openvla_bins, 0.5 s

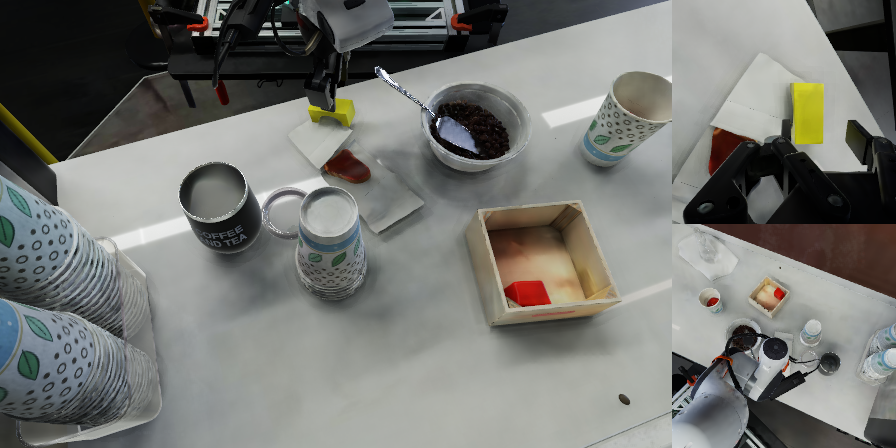R -3 -193 618, 2 34 94, 30 -90 32, 49. Camera 532, -2 -46 -89

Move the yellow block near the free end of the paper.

128 128 128 127 129 128 150
